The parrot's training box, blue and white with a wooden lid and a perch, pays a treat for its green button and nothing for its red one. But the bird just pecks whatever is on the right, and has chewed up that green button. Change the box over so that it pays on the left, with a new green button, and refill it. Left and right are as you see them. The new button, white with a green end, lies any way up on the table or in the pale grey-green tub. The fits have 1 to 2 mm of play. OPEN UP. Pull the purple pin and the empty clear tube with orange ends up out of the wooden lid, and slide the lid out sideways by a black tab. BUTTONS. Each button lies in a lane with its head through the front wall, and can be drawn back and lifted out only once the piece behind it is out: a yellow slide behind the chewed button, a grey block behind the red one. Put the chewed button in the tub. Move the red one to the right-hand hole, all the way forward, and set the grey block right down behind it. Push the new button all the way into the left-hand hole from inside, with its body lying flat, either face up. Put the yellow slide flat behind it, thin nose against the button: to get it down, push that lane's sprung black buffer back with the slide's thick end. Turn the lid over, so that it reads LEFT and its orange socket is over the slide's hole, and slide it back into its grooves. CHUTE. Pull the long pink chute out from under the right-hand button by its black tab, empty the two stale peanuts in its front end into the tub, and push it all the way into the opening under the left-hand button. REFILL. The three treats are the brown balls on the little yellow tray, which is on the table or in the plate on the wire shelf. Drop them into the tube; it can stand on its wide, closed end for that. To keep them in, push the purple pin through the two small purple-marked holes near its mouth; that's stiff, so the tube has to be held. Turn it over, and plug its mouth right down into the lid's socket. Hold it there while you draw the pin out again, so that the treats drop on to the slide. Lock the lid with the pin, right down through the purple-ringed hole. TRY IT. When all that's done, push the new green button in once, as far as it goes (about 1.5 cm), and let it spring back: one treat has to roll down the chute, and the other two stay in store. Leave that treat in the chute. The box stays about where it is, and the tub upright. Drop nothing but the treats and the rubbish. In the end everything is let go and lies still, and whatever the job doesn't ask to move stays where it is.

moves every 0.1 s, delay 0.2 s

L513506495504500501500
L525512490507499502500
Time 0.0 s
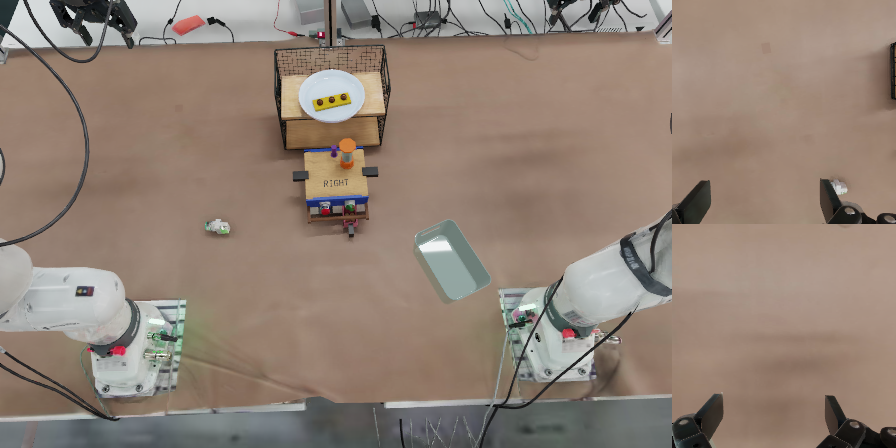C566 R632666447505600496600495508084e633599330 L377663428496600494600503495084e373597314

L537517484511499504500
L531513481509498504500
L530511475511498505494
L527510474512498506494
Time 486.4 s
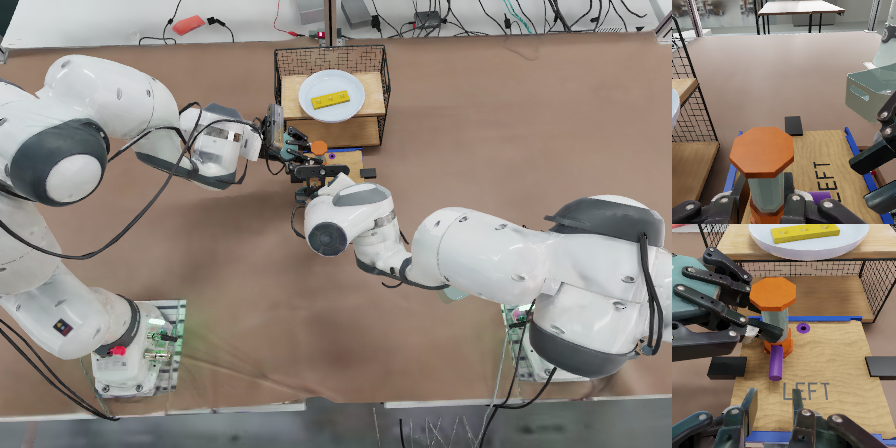C566 R490731380497571570600500505031e577621283 L489729401588547506506503400027e399608329

L501504500
L501503500
hold
hold
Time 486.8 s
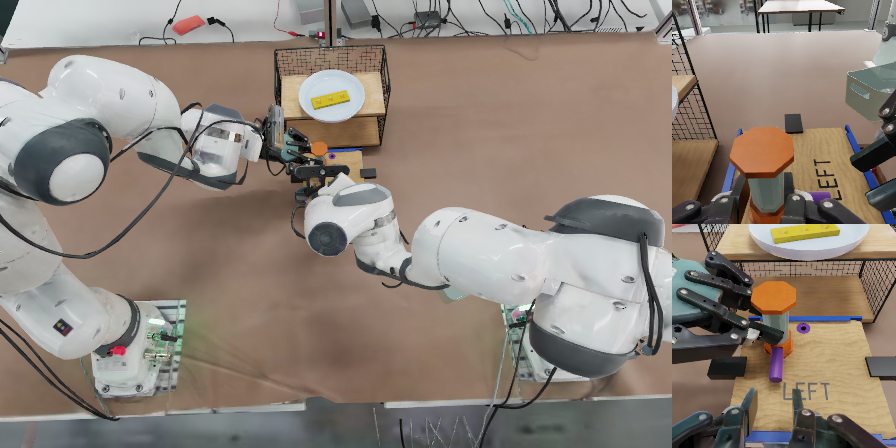C566 R490731380497571570600500505031e577621284 L489730401588548506506502400027e399608329

hold
R499507506
R499514511
R498515511
R497517515
R494516517
R492515517
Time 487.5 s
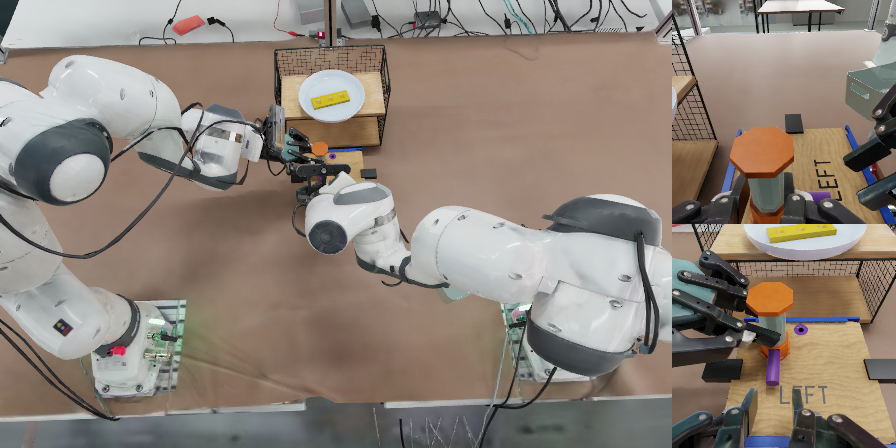C566 R491732381498571570600499504031e577621284 L489730401588548506505502400027e399608329

R491512514
R491511513
R491509511
R491509512
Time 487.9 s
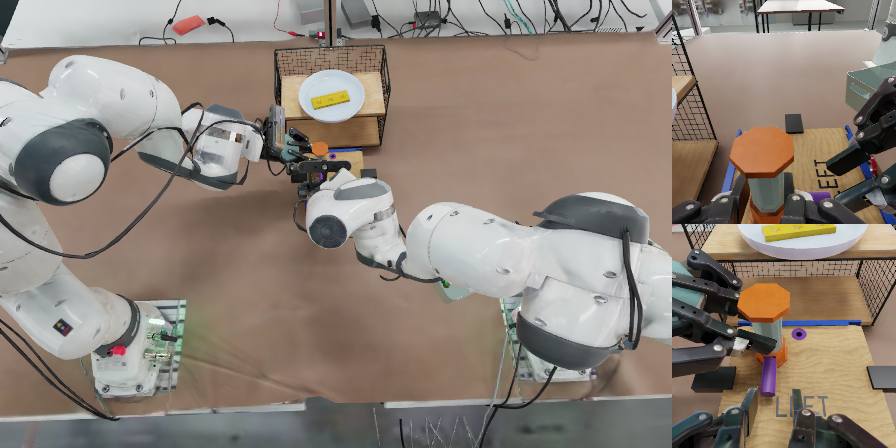C566 R492734385499571571600499503031e575623286 L489730401588548506505503400027e400608329

R492508513
R492508513
R492508511
R492508508
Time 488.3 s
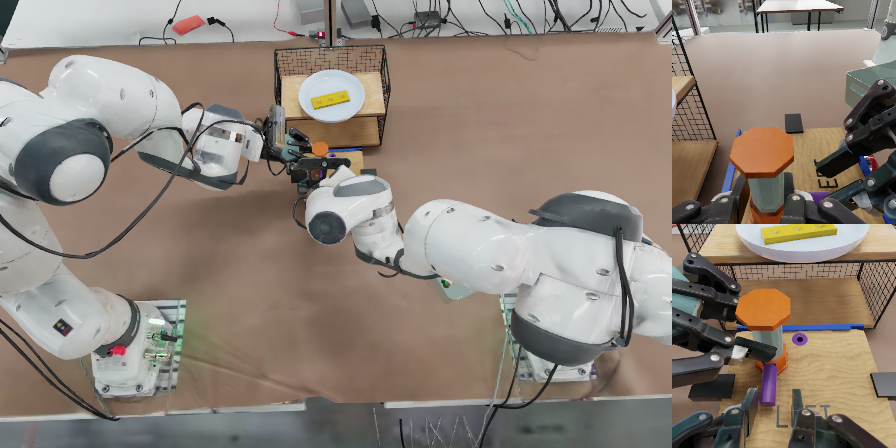C566 R491735388499571571600500503031e574624287 L489730401588548506505503400027e400608329

R492508506
R492508504
R493508504
R494507504
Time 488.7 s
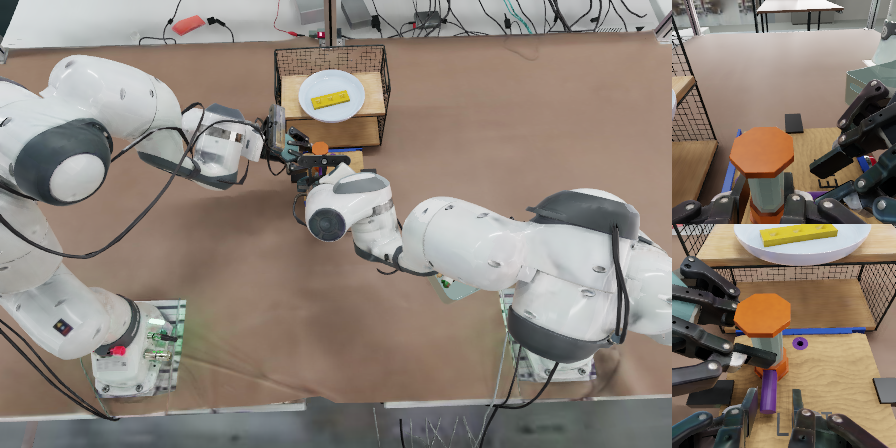C566 R491735389498571571600500503031e573624288 L489730401587548506505503400027e400608329

R496505504500499500470
R497502502500500501470
R498500499500500501470
R500499498500500501486
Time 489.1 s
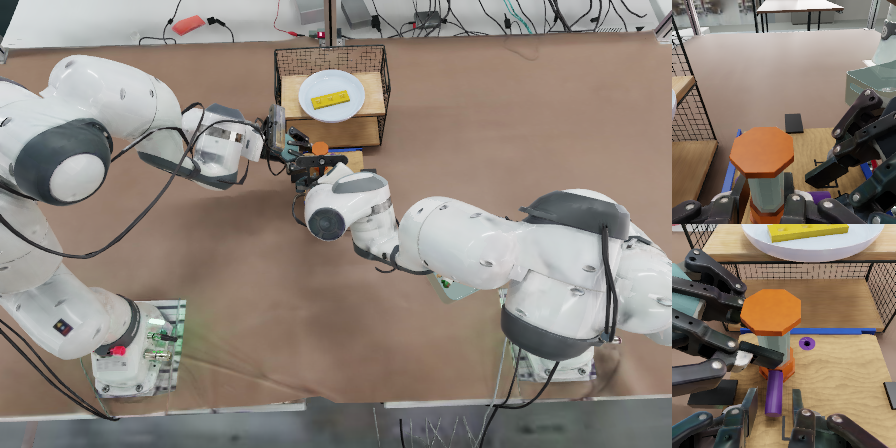C566 R489737390497571571600499505023e572626288 L489730401587548506505503400027e400608329

R501499498500500500487
R501499498500500500487
R501499498500500500487
R501499498
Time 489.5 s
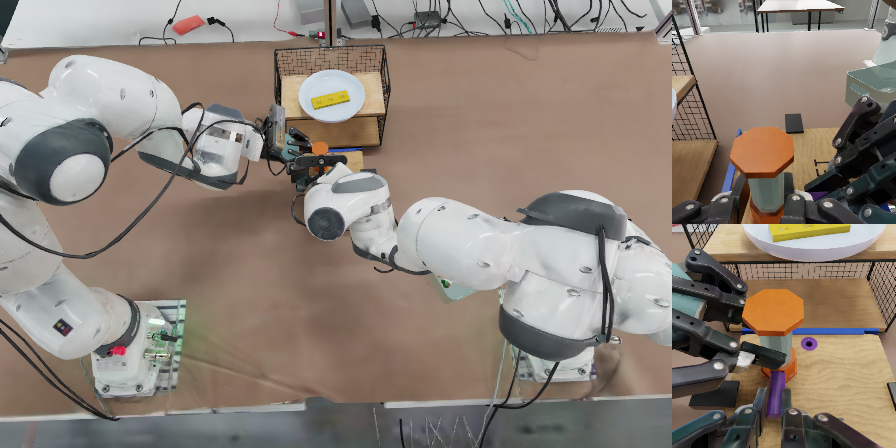C566 R489737390497571571600500505014e571626288 L489730401587548506505502400027e400608329

R501499498
R501499498
R501499498
R501499498
R501499498
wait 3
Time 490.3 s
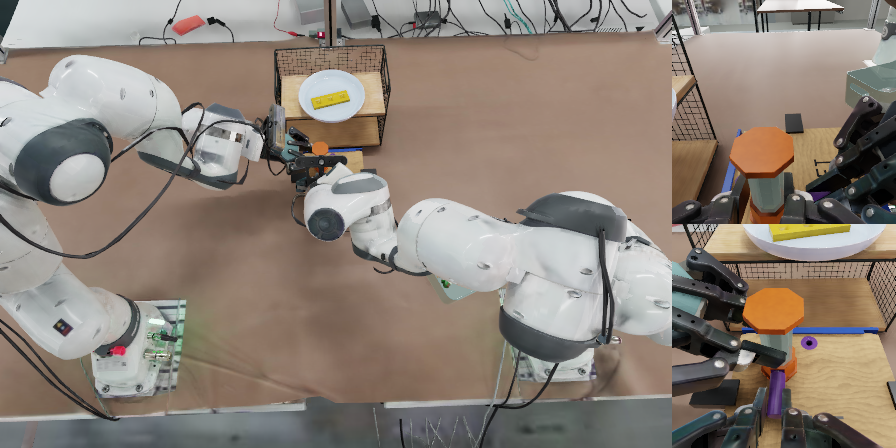C566 R489737390497571571600500505014e571626288 L489730401587548506505502400027e400608329

hold
R501499502
R501499502
R501499502
R501499502
R501499502
R501499502
R501500501
R501500495
R501500489
R501500483
R502500478
R501499475
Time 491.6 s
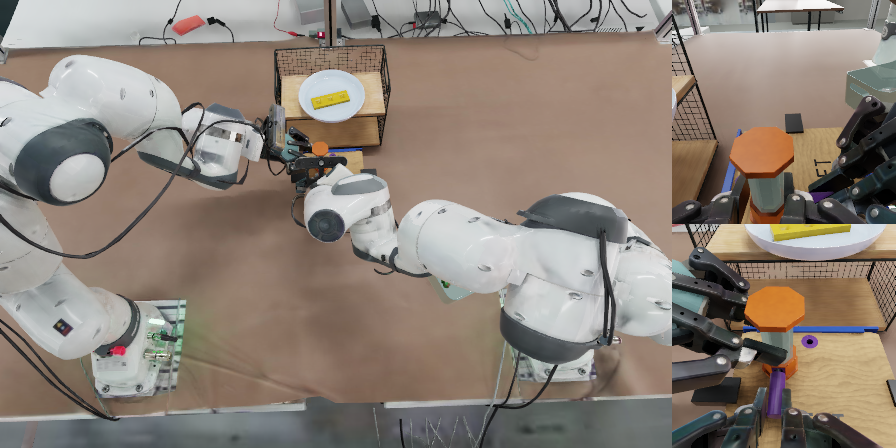C566 R489737389497570571600500505014e571626287 L489730401587548506505502400027e400608329

R501499475
R501499477
R501499482
R501499483
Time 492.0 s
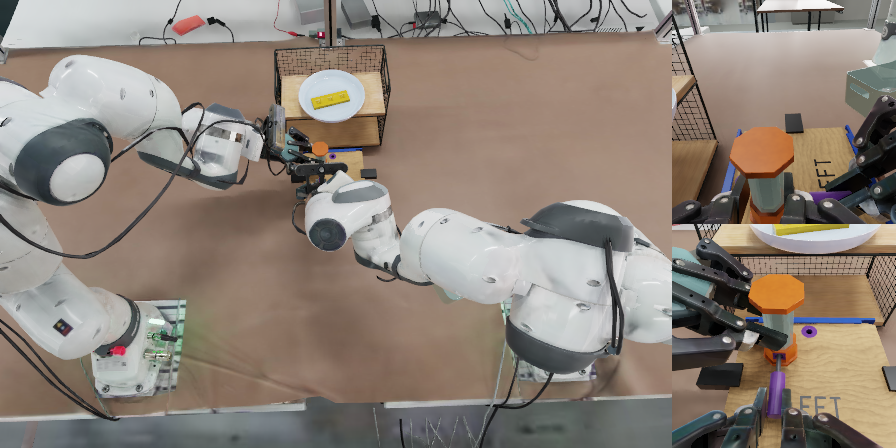C566 R489737385496570571600499506014e572626284 L489730401587548506505502400027e400608329

R501499483
R502499482
R503499481
R505500485498502500490
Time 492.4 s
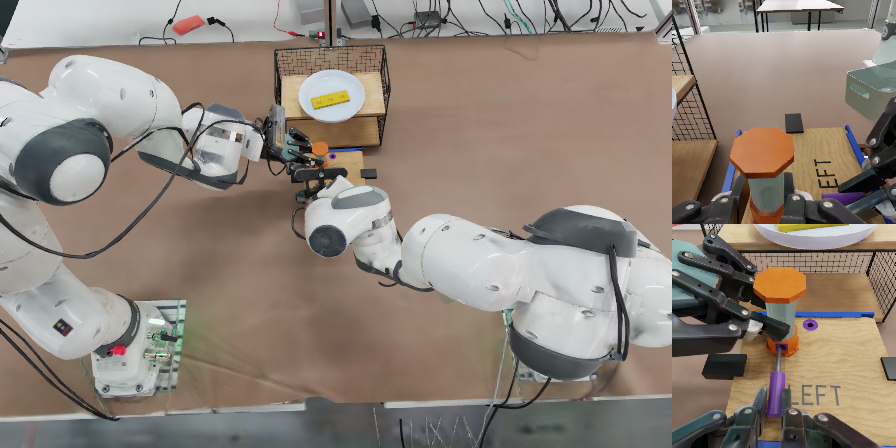C566 R489737382496570571600499507014e573626283 L489730401587548506505502400027e400608329

R507500488498503500490
R508500491498503500490
R509501492498503500490
R509501492498503500490
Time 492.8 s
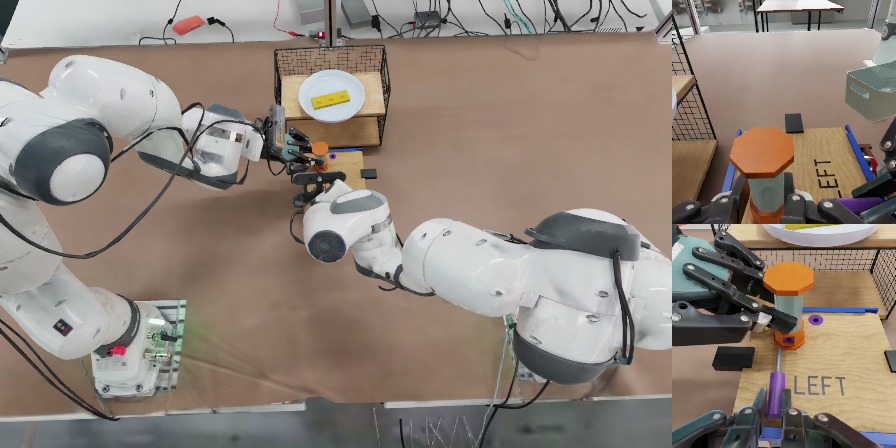C566 R488737380495570571600500507014e574626281 L489730401587548506505502400027e400608329

R508501492498503500490
R507501493
R504501494
R502501496
R500501498
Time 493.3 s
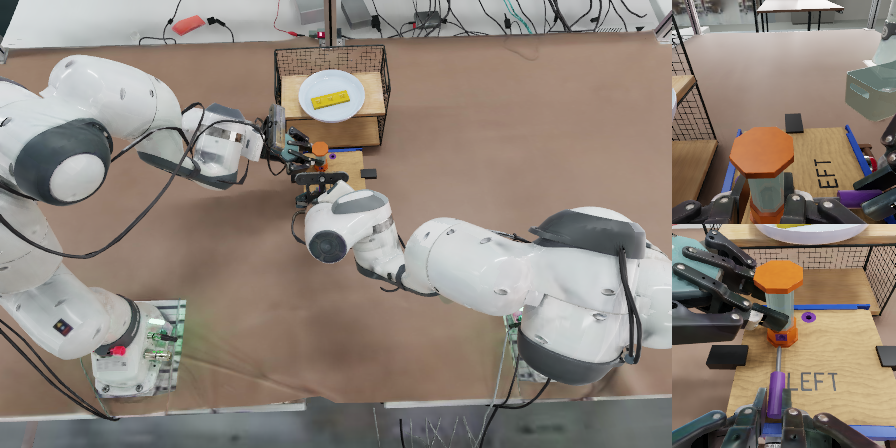C566 R490737379496571571600500505014e575624282 L489730401587548506505502400027e400608329

hold
R499501501
R499501502
R499501502
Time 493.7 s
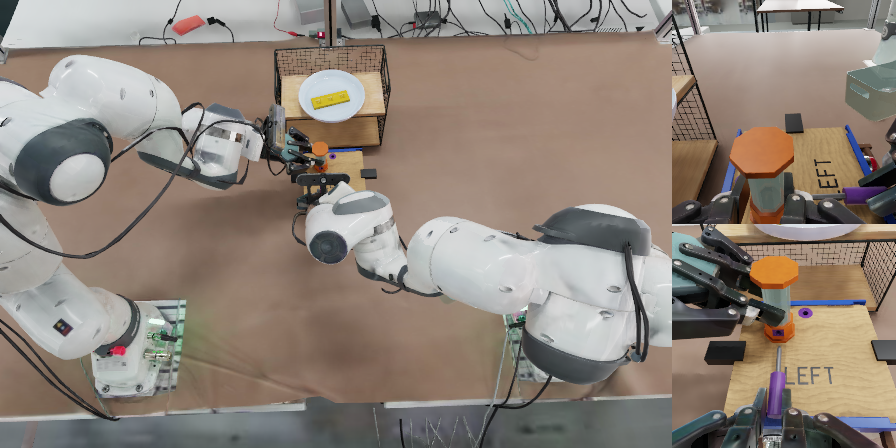C566 R490737378497571570600500504014e575623282 L489730401587548506505502400027e400608329

R499501502
R499501502
R499500502
R499500502
R499500502
R498500502
R498500501
R498500501
R497500501
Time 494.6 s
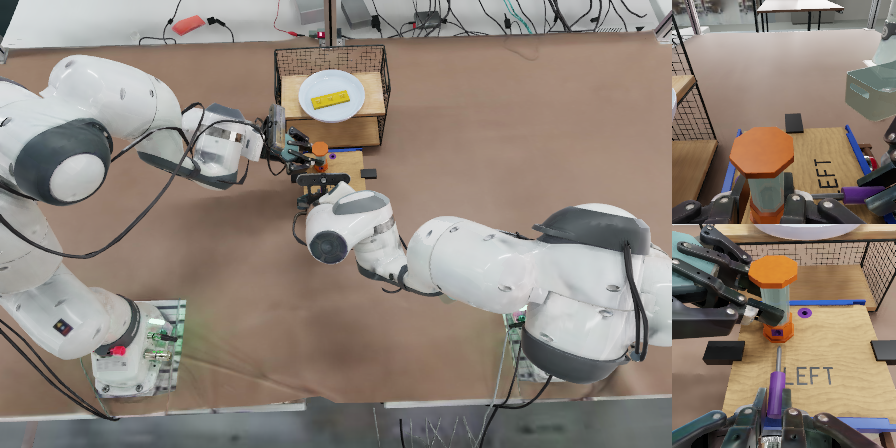C566 R490737378497571570600500504014e575623282 L489730401587548506505502400027e400608329

R497500501
R497499501 L499501499500500499530
R497499501 L499501499500500499530
R498499501 L499501499500500499530
R498500501 L501497499500500499523
L504490500501500497510
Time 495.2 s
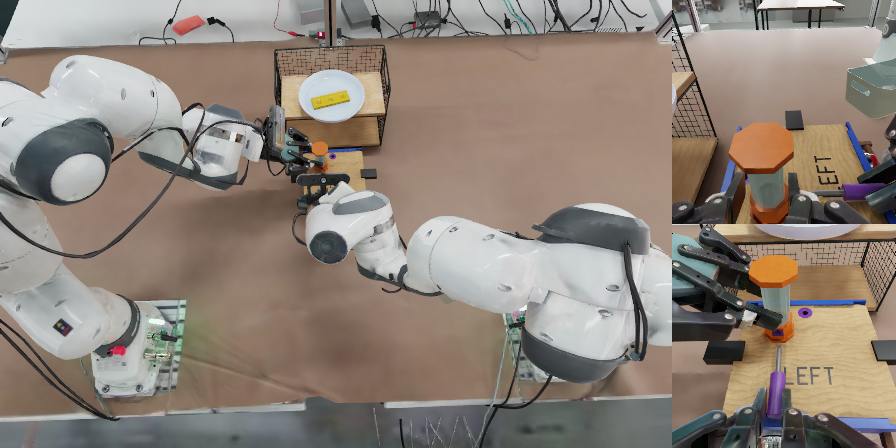C566 R490737378497571570600500505014e575623282 L489732401587549506505502400041e400608330

L506484501502500497500
L506483501502500497500
L505485501502500497500
L503487499501500497500
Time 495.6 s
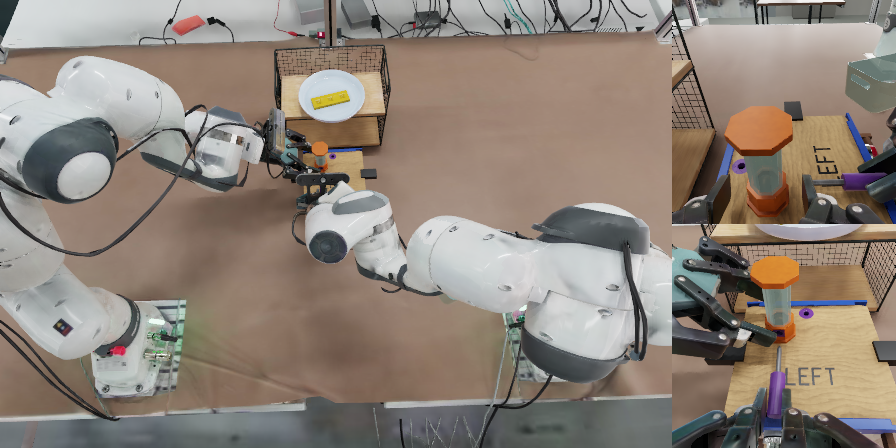C566 R490737378497571570600500505014e575623282 L488734401586550505506501400057e400609331

L501491498
L500496497
L498499497
L498501497
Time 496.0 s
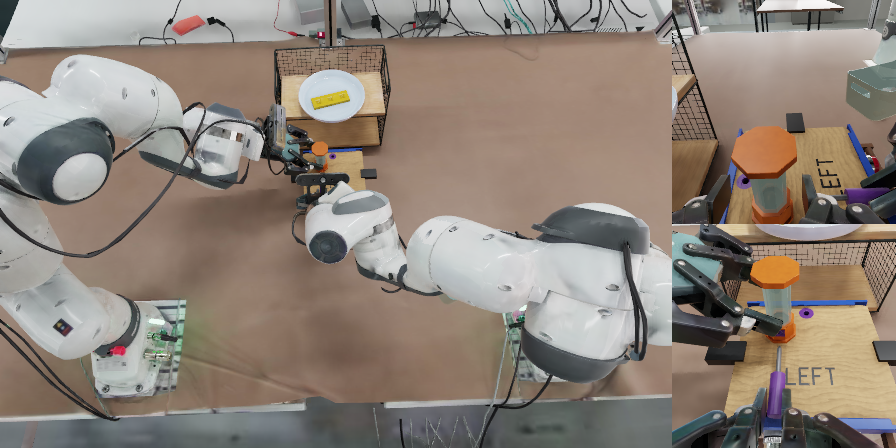C566 R490737378497571570600500505014e575623282 L490730401588548506505503400057e400609330

L498501497
L498500498
hold
hold
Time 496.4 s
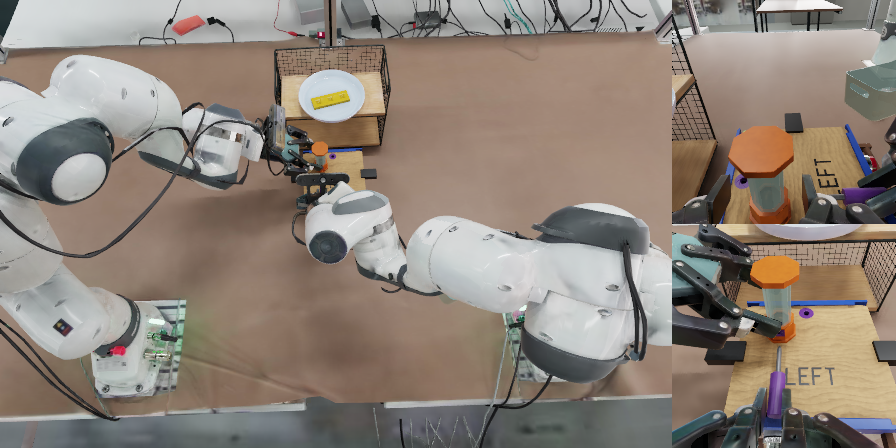C566 R490737378497571570600500505014e575623282 L489731401588548505505502400057e400608330

hold
R505493500497504506490
R510486500494509513490
R516479500491512518490
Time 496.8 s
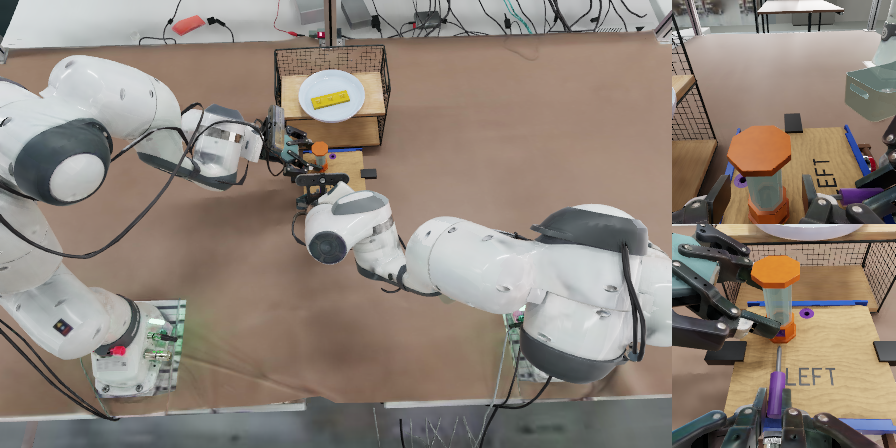C566 R490737378497571570600501504014e575624282 L489730401588548506506502400057e399608329

R523476496488514520490
R529475490485515521490
R532476484483516521490
R533478481481516521490
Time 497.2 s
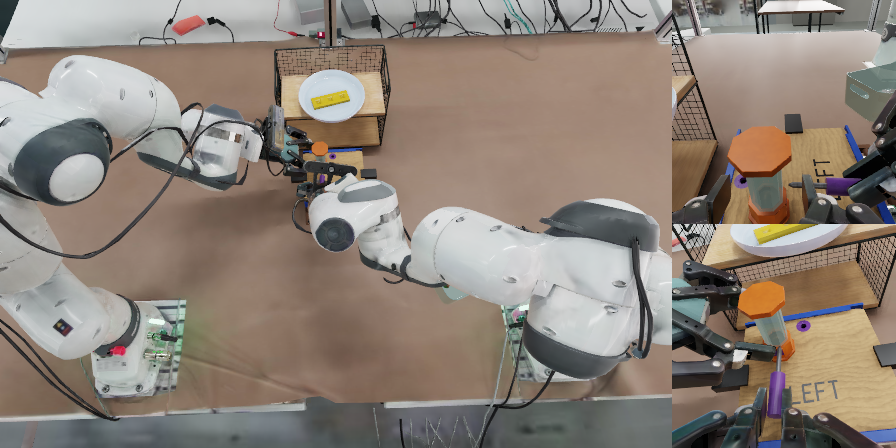C566 R490731382492572569598517494014e577621283 L489730401588548506506502400057e399608329

R532481480481516521490
R532483481481516521490
R532485481481516521490
R531487482480515521490
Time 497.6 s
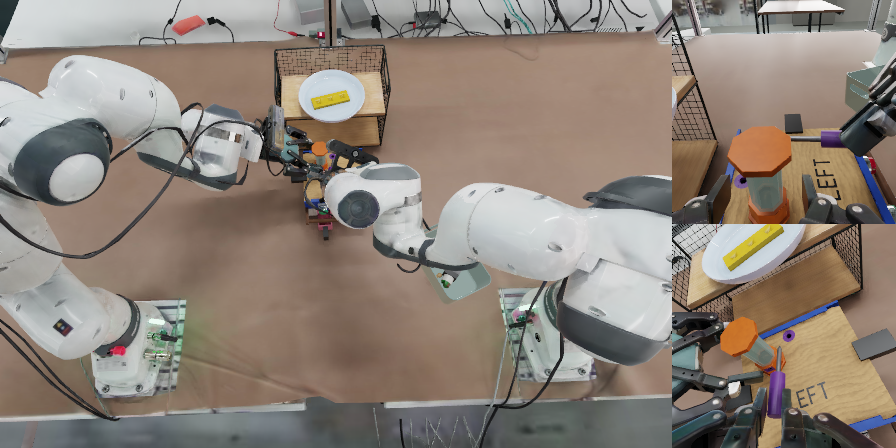C566 R495723383485577562590536476014e586612287 L489730401588548506506502400057e399608329

R530488482480515521490
R530491484479515520490
R530493485478516520490
R527499486479514518490 L487494500
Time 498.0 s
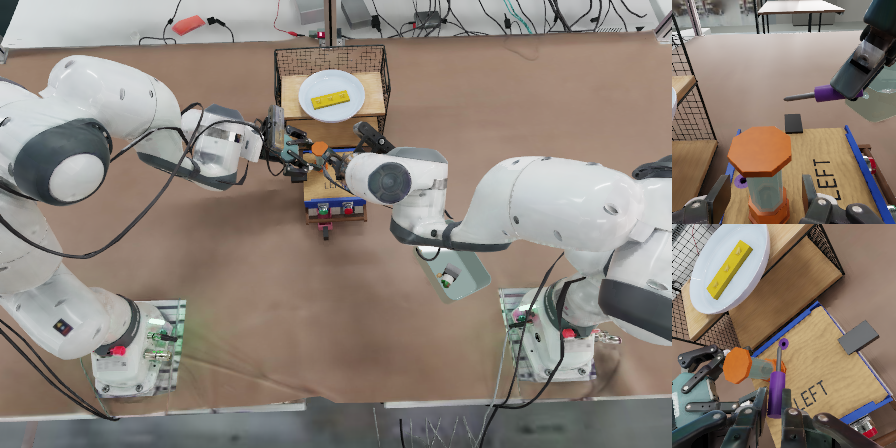C566 R501714384477580555576550458014e596605291 L489730401588548506506502400057e399608329

R524504486480512516490 L474487500
R521509486481510514490 L463480499
R518512488482510513490 L455474496501501501513
R516515490482510512490 L451471493500503501513
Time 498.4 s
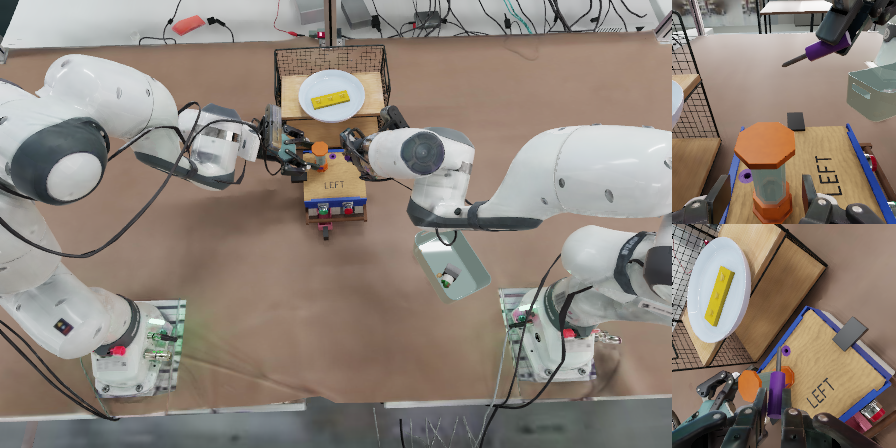C566 R507707387470582549558556441014e607599296 L486729402588547507507502400057e398607328

R515518492482509511490 L452471490500503501513
R514521494482509511490 L452472490499503501515
R512524495482509512490 L453474489498502502514
R511527496482508511490 L455475490497502502513
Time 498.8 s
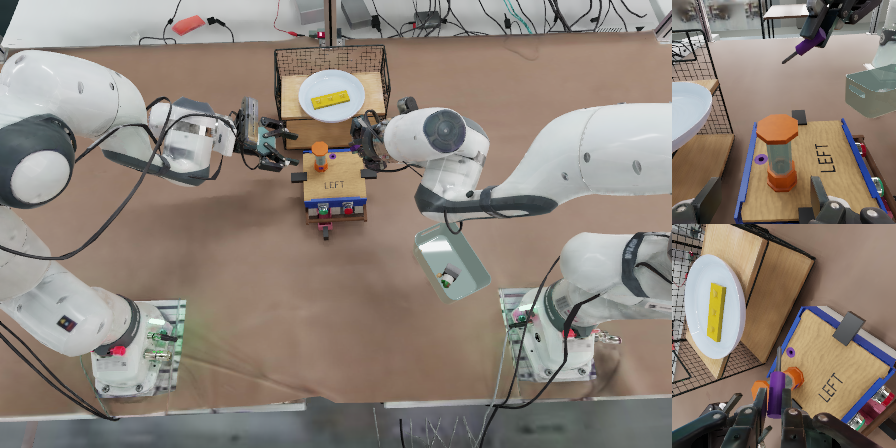C566 R510703391464582544543557430014e613597302 L474722402588546509507505400070e390602323

R509529499481509513490 L468481491496502502500
R507531503479510514490 L481487492496502502500
R502533505478511515490 L491494492496502502500
R497535505477511515490 L496499493496502502500
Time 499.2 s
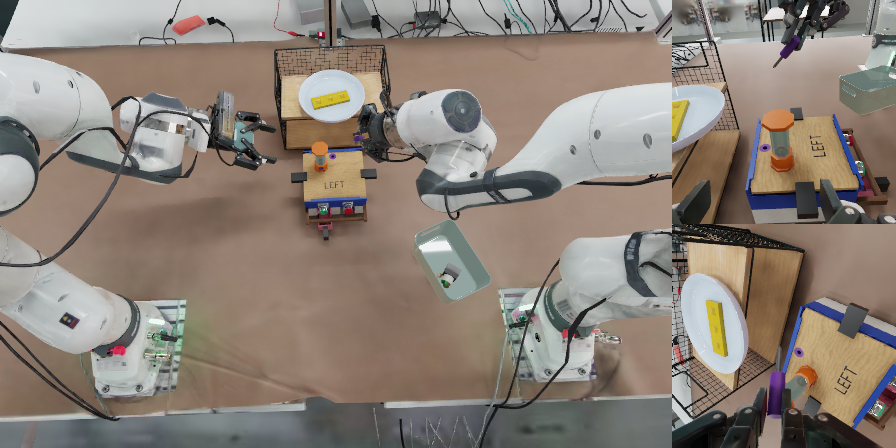C566 R512701396457581540525553419014e617596308 L462716401588546509507506400084e383599317

R488535505477511516490 L497500495496502502500
R481535504476511517490 L497500496496502503500
R476536501475511518490 L497499497497501502500
R473537498474511518490 L498498500
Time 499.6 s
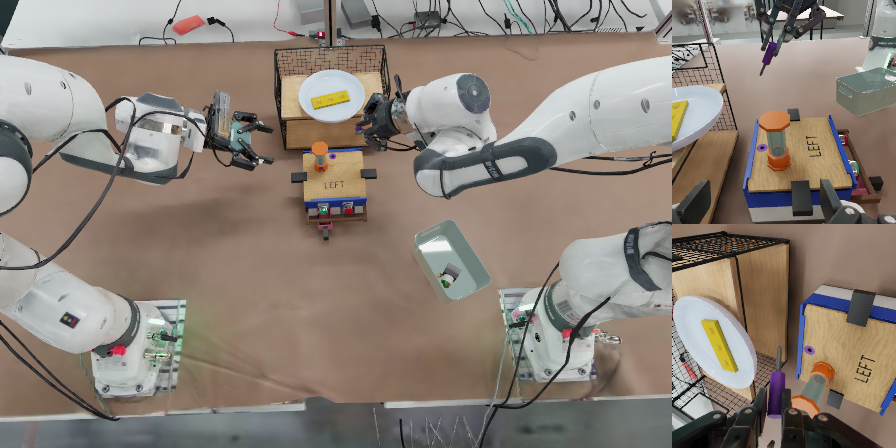C566 R512702404449579535505543410014e620597320 L461715399588546508506505400084e382598316

R471537496474512518490 L500497501
R470536496474512517490 L501498500
R470538495476510516490 L502499500
R472540493478508514490 L502500500
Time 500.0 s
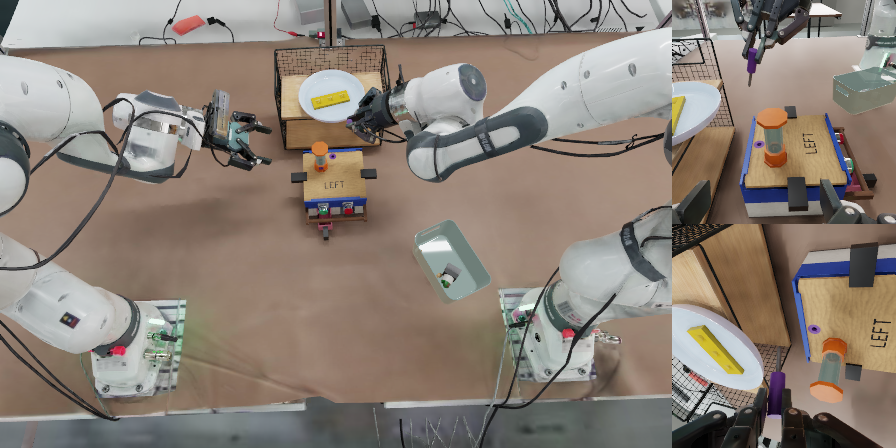C566 R506705410439574529486526404014e622602335 L460715399588547506506503400084e382598315

R476540490481506511490
R481542485485503506490
R486542482488500503490
R489540479490499501490
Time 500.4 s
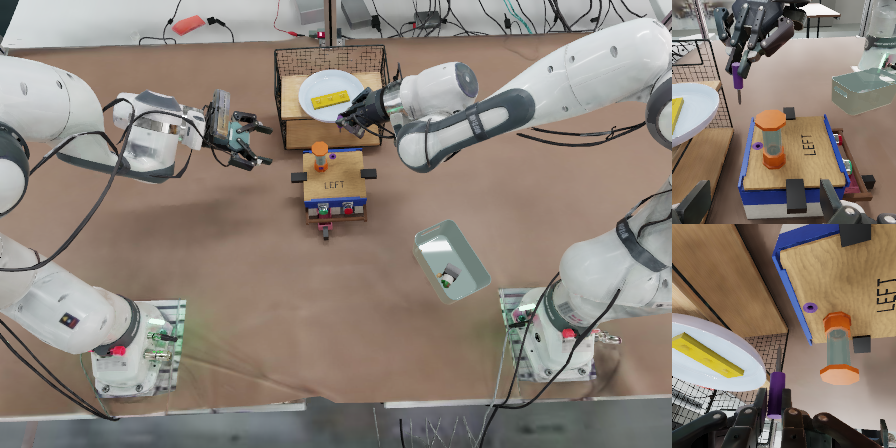C566 R500708414432569525474509404014e623608347 L461715398588547506505502400084e382598315

R492539478492498500490
R493538477493498499490
R493539477493498499490
R493539477493497499490
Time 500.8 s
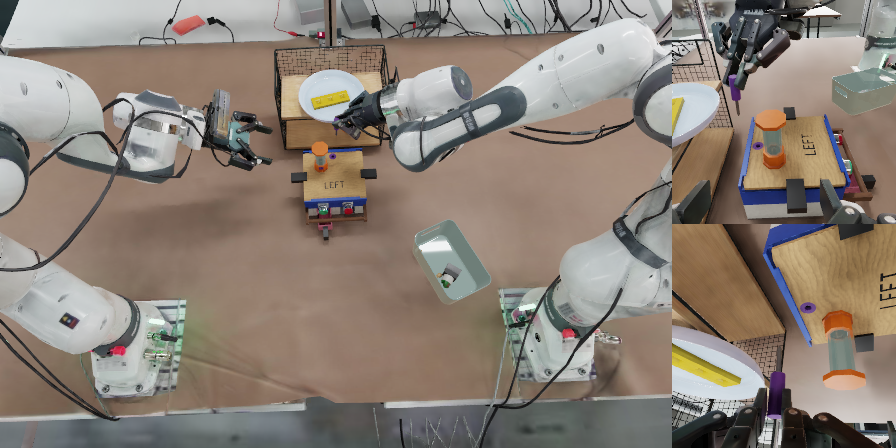C566 R498711415431568524472505404014e622611351 L461715399588547506506502400084e382598315

R494537477493497499490
R494535477493497499490
R495533477493497498490
R495531476494497498490
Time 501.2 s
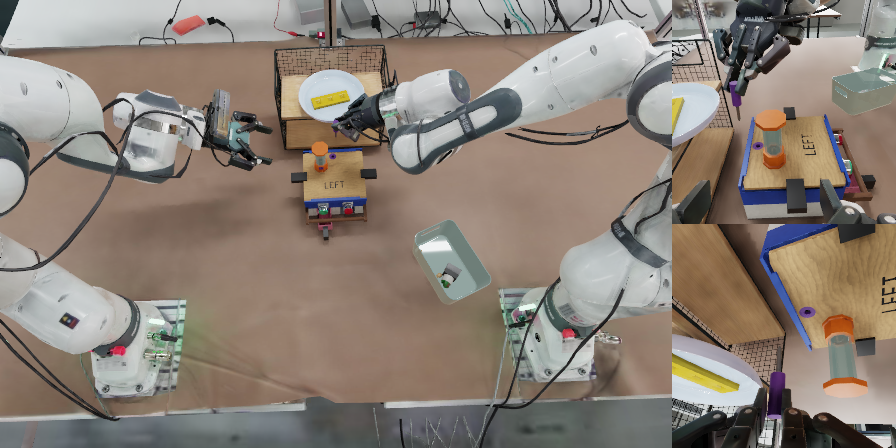C566 R498713415431568524471505404014e621612353 L461715399588547506506502400084e382598315

R495530476494497498490
R495530475494497498490
R497528478494497498490
R499521484496497498490
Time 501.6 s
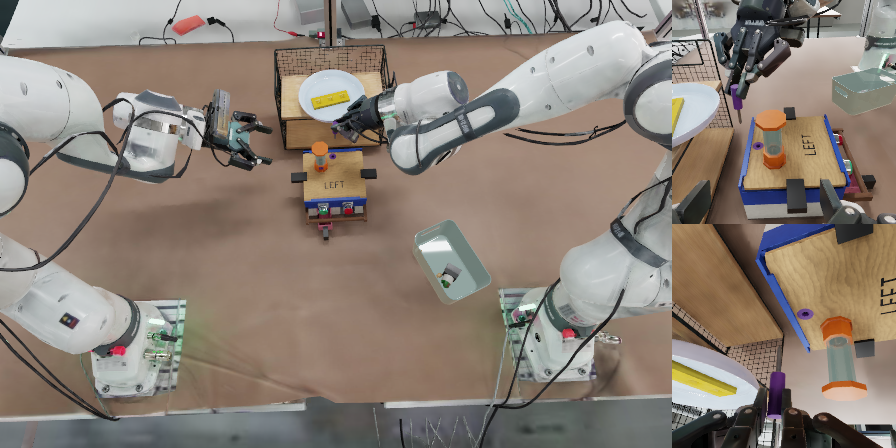C566 R497715414431568523471503404014e621613354 L461715399588547506506502400084e382598315

R502512492
R503504497
R503499499
R503497500
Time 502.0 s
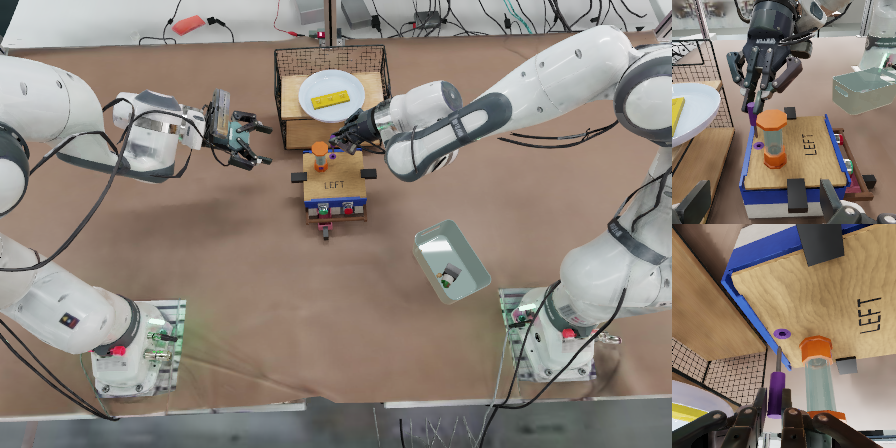C566 R496722409431570518474499403014e620616356 L461715399588548506506503400084e382598315

R503496500
R503497500
R503497499
R503497499
R503497499
R502497499
R502498499
R501499498
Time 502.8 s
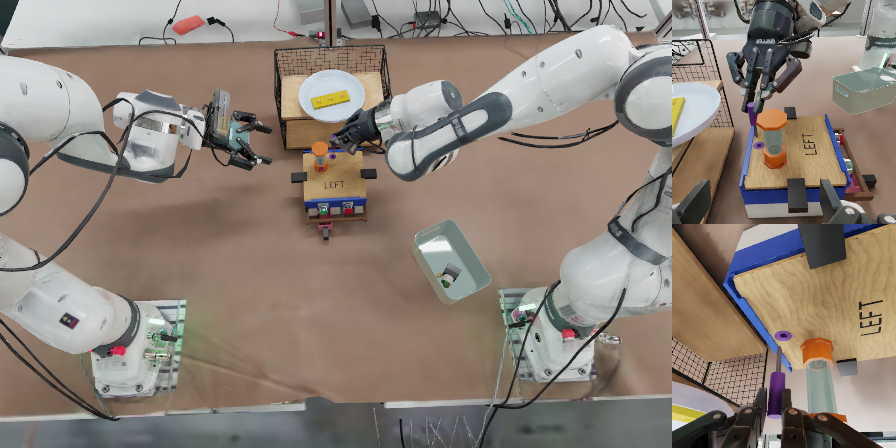C566 R496722410431570518474500403014e620616356 L461715399588548506506503400084e382598315

hold
hold
hold
hold
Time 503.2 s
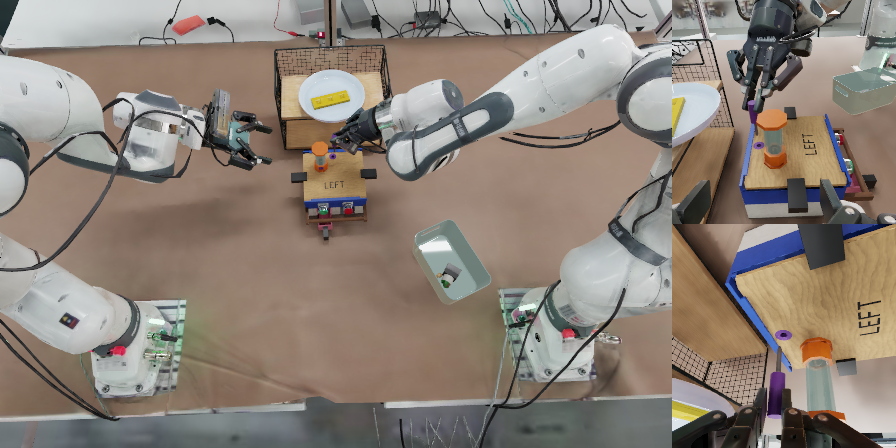C566 R497721409432571518475500403014e620615355 L461715399588548506506503400084e382598315

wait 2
R498500500
R497500500
R496502499501501501490
R494504499
R494506499
R495507500
R496509502
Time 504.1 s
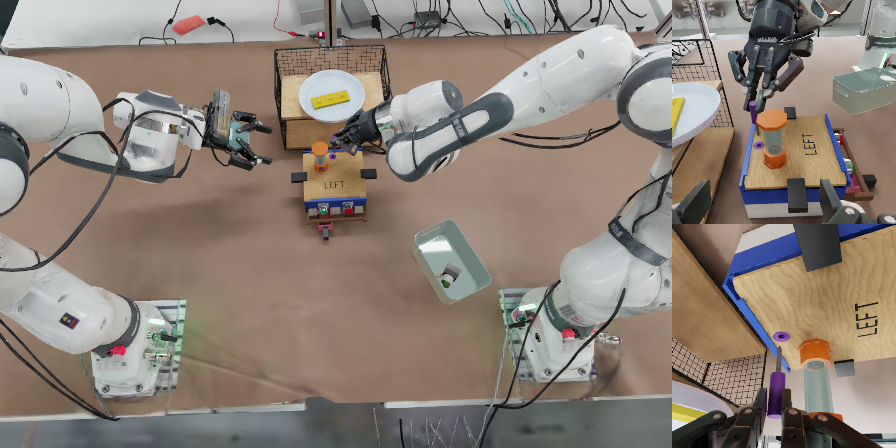C566 R497722408432571518475500403014e620615355 L461715399588548506506503400084e382598315

R497510503
R497508503
R496507502
R495506502
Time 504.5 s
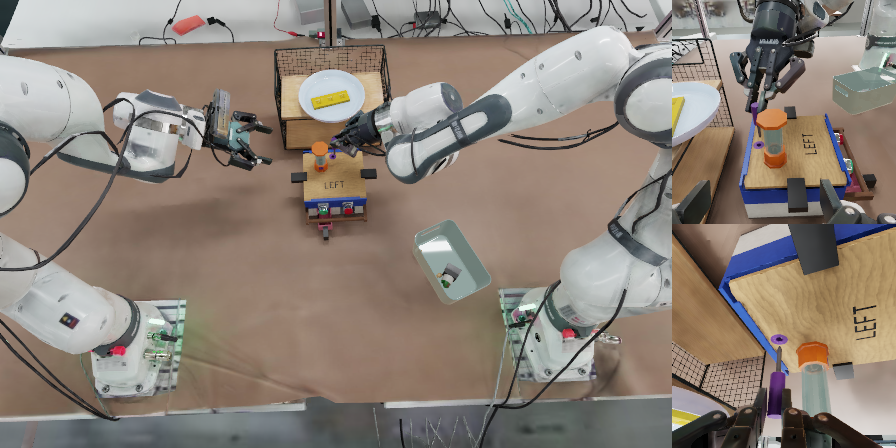C566 R497723408432571518475500403014e619615355 L461715399588548506506503400084e382598315

R494506502
R494506503
R494505503
R495505502
R495504502
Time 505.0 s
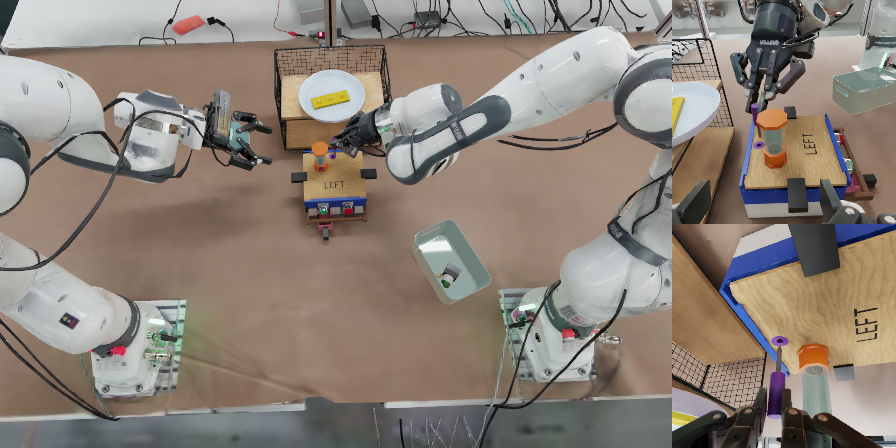C566 R497723408432571519474501403014e619615355 L461715399588548506506503400084e382598315

R496503502
R497501503
R497499503
R497498503
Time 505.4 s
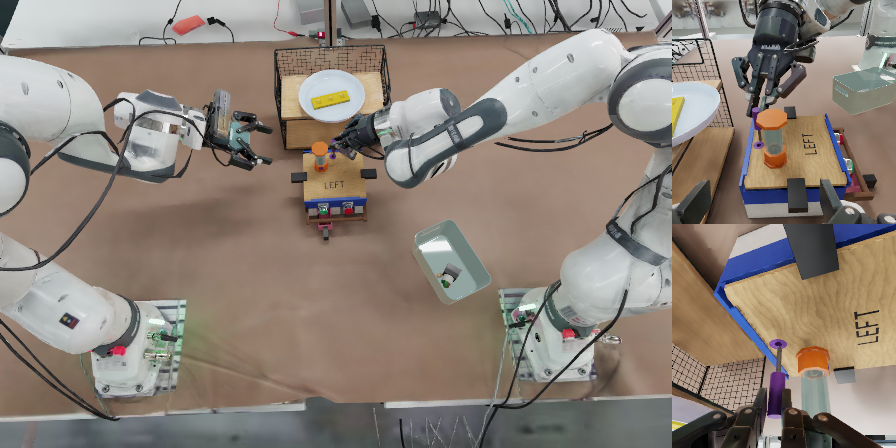C566 R496725408432570519473501404014e618616356 L461715399588548506506503400084e382598315

R498498502
hold
hold
hold
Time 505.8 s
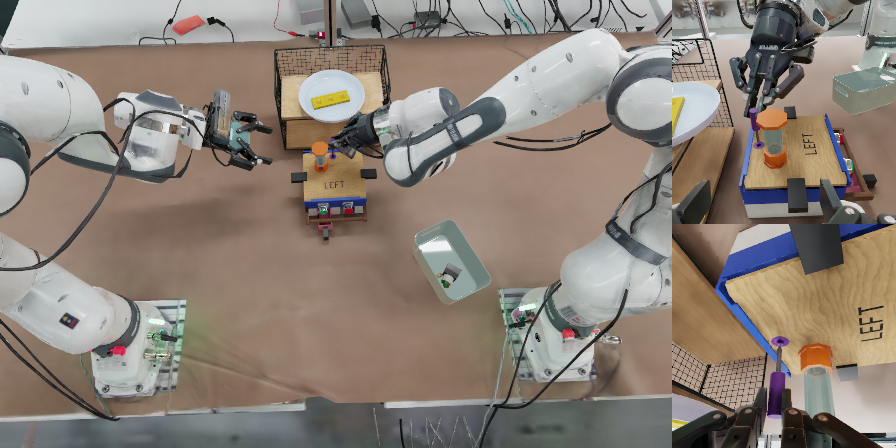C566 R496724409431570520473500404014e618617357 L461715399588548506506503400084e382598315

hold
R500504499
R500508499
R500510499
R500511500
R500508501
R500508501
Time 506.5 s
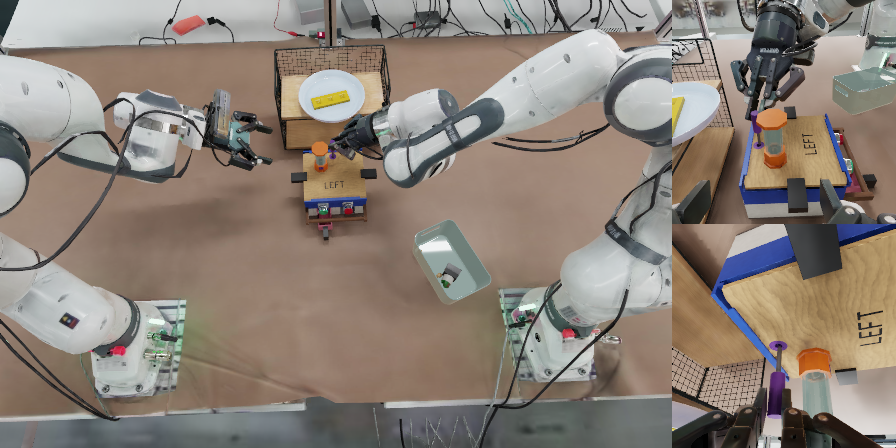C566 R496726408431570519473500404014e617617357 L461715399588548506506503400084e382598315

R500509500
R500508500
R500506500
R500504500
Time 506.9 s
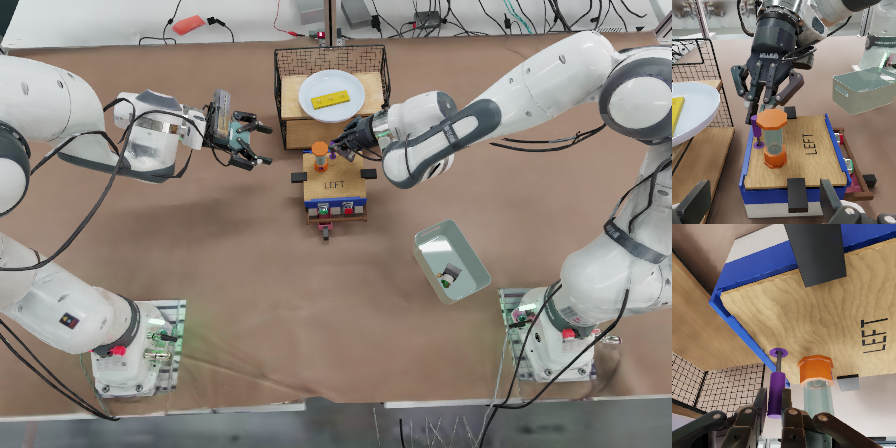C566 R496728409431570519473500404014e617619359 L461715399588548506506503400084e382598315

hold
hold
hold
hold
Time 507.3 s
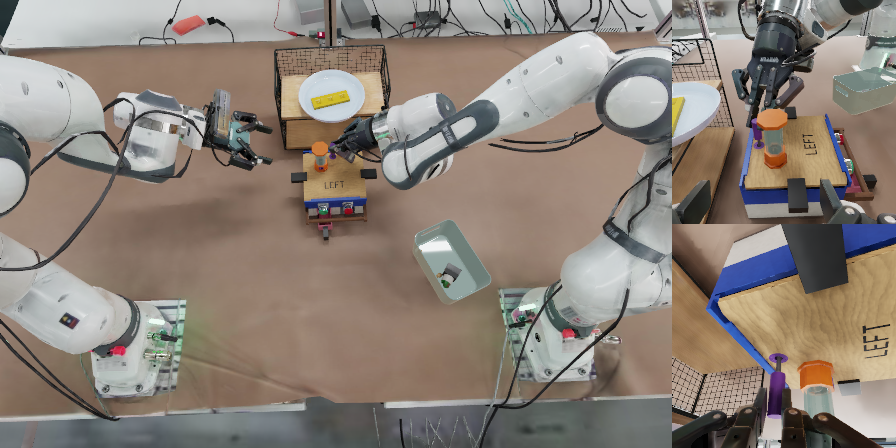C566 R496730409431570519473500404014e616620360 L461715399588548506506503400084e382598315

R500503500
R501506500
R501508500
R501510500
R501510500
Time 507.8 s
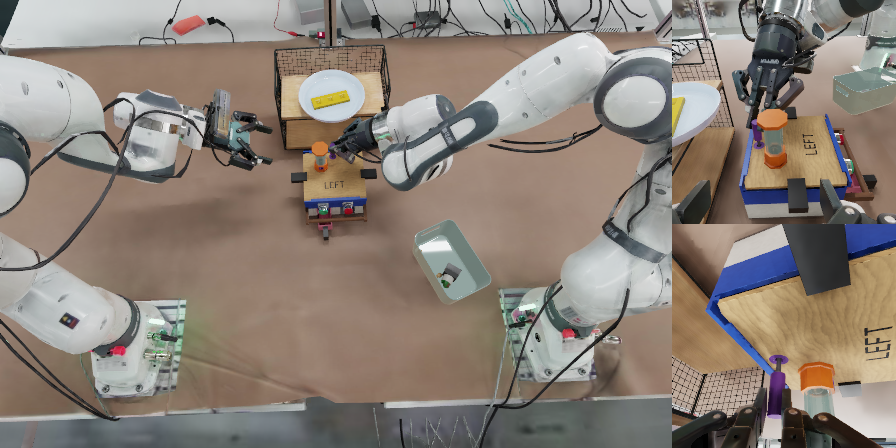C566 R496731409431570519474500404014e616620360 L461715399588548506506502400084e382598315

R500510500
R500508500
R500505500
R500502500
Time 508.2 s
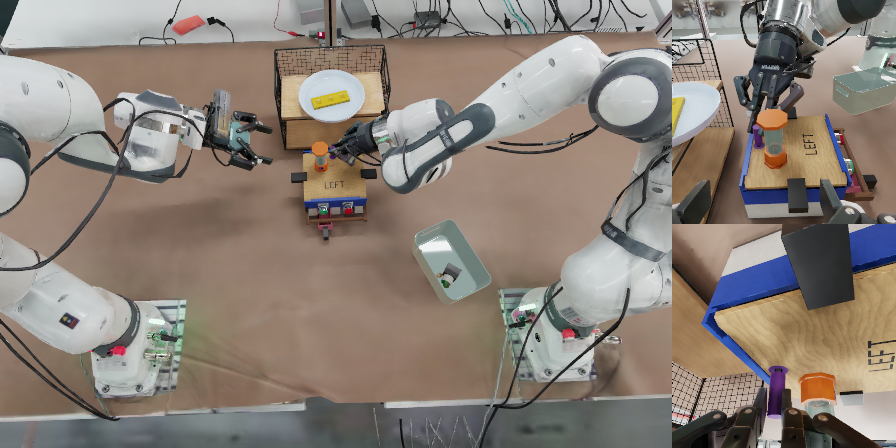C566 R496733409431570519474501404014e615622361 L461715399588548506506502400084e382598315

hold
hold
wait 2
R500500500500500500514
R501500500500500500509
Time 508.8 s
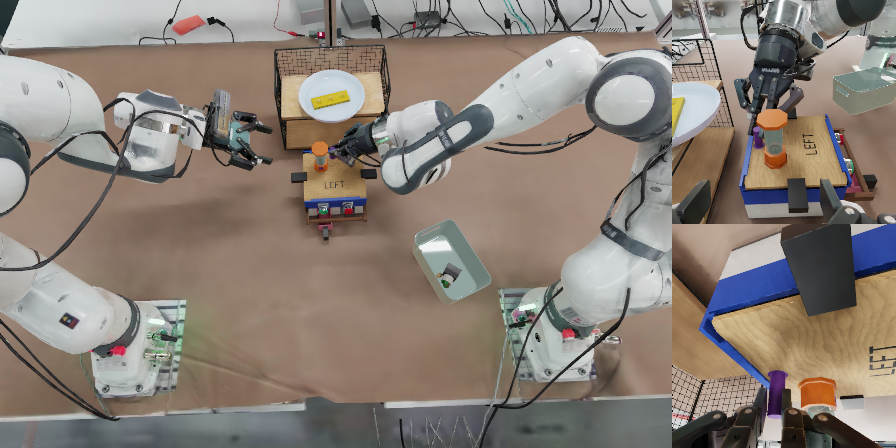C566 R496734409431570519474501404014e615623362 L461715399588548506506503400084e382598315

R501500500500500500509
hold
hold
hold
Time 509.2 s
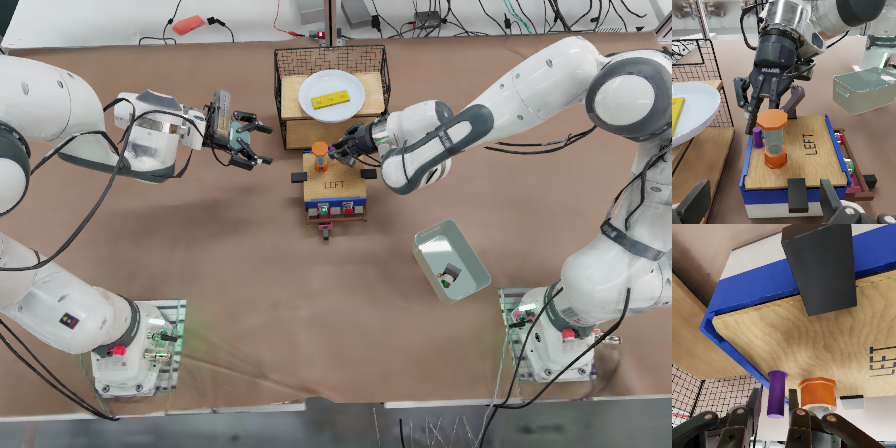C566 R496734409431570519474501403023e615623362 L461715399588548506506503400084e382598315

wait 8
R510490497
R519481494
R528472490
R536466486
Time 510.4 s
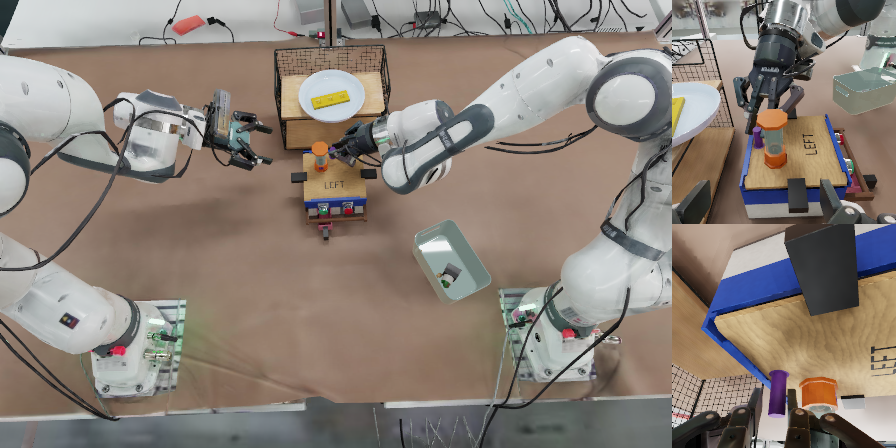C566 R496734409431570519474501403022e616622362 L461715399588548506506503400084e382598315

R531474486515485493500
R524484486530469486500
R517496487542458481500
R512501490548453480500
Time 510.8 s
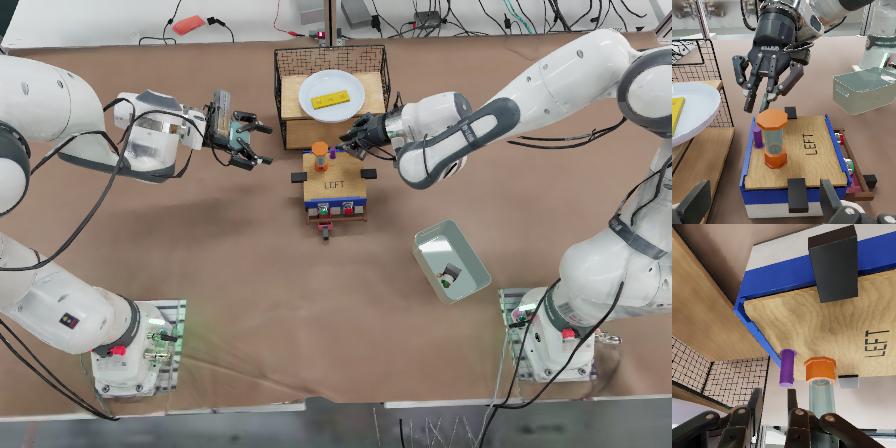C566 R502725409428567519481508402022e625619361 L461715399588548506506503400084e382598315

R510502494550451480500
R508500497551450481500
R506497499552450481500
R503494503553451482500e492492491
